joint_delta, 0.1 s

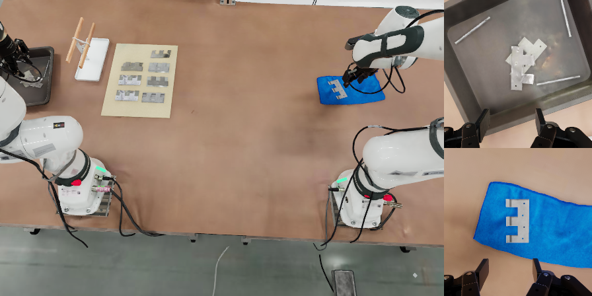R joints -2 -7 2 -154 1 147 -21, 410 -526 124, 0 -1 -100, 36 -93 0, 62. L joints 14 7 21 -136 -1 143 -43, 406 825 125, -2 2 -100, 98 -18 -2, 63. Camera -285 1 1067, 37 0 -93, 4 -100 2

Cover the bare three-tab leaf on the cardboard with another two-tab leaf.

R500500500500500500500501 L514530494527461503543499
